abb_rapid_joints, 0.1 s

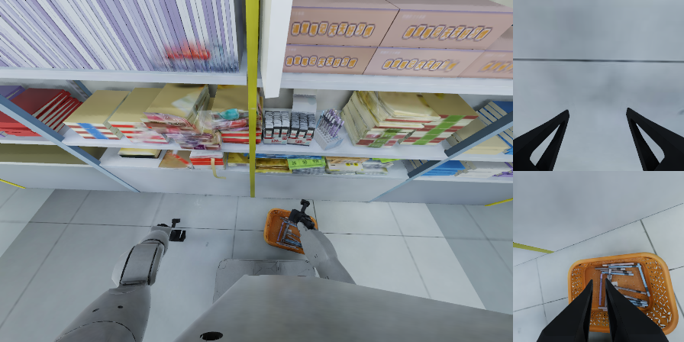R joints 16 -12 16 89 -46 -26 -31, 430 -179 241, 55 -1 -84, -31 -93 -19, 19. L joints 17 25 -4 -6 -4 22 27, 308 576 49, 0 0 -100, 0 -100 0, 89. Torso joints -611. Base. Camera 159 61 1153, 53 0 -85, 2 -100 1
T_ROB_R: MoveAbsJ [16.1,-11.7,15.6,89.4,-45.7,-26.2,-30.8], vmax, fine, tool0;
T_ROB_R: g_MoveTo 19.3;
T_ROB_L: MoveAbsJ [16.7,25.4,-3.8,-6.4,-3.8,21.6,26.7], vmax, fine, tool0;
T_ROB_L: g_MoveTo 89.0;
Set_torso [-611.0];
Set_base [0.0,0.0,0.0];

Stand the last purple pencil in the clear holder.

T_ROB_R: MoveAbsJ [15.7,-9.7,15.6,87.6,-45.7,-27.9,-31.0], vmax, fine, tool0;
T_ROB_R: g_MoveTo 20.1;
